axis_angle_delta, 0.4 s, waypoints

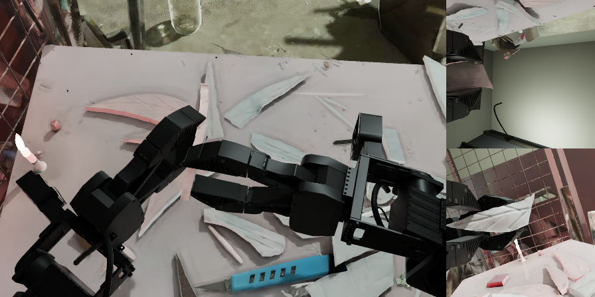R 411 99 176, 16 99 -4, -29 0 -96, 42. L 476 107 165, 81 -59 -2, 3 1 100, 44. Camera 156 46 777, 43 3 -90, 7 -100 0

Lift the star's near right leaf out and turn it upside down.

right position: -0.5 -3.3 0.2; rotation: -0.31 -0.89 -0.33 0.2; gripper: 4.2
left position: -0.5 0.6 -0.4; rotation: 0.92 0.29 0.25 3.5; gripper: 3.8
